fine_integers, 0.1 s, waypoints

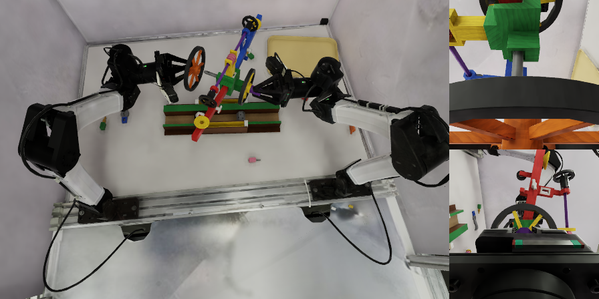R 252 -116 281, 0 100 2, 0 -2 100, 21. L 354 72 280, 5 -100 -1, 0 1 -100, 26. Camera -145 5 885, 36 -2 -93, -9 -100 -2
25165,-11598,28138,-47,21935,22464,2057,35449,7215,27989,-536,21999,-21862,2637

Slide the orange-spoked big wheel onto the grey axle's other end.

25156,-11619,28125,-54,21940,22462,0,35615,6714,27981,-205,22058,-22082,0
